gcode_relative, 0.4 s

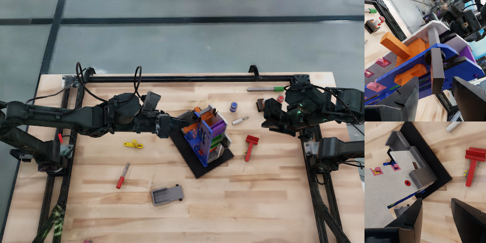R 60 -243 219, 14 57 -81, -16 -80 -59, 28. L 51 15 268, 10 -96 -26, -53 -27 80, 32. Camera -310 11 1041, 43 1 -90, 0 -100 -1

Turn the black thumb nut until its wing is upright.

T1 G91 G1 X0.0 Y0.0 Z0.0 A0.0 B0.0 C0.0 S28.5
T2 G91 G1 X0.1 Y-7.8 Z-1.2 A0.0 B0.0 C0.0 S32.8
